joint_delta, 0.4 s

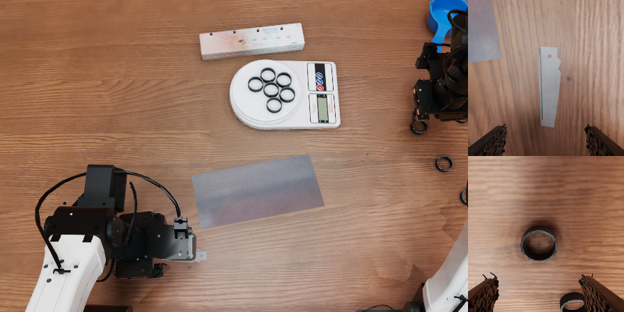R joints -11 120 91 -61 -1 -12, 388 -331 54, -1 0 -100, 0 -100 0, 48. L joints -2 63 31 -57 23 88, 142 179 71, 1 -39 -92, -100 1 -1, 50. Camera 21 46 901, 33 1 -94, -2 -100 -1

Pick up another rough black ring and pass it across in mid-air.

R506534463569503506501
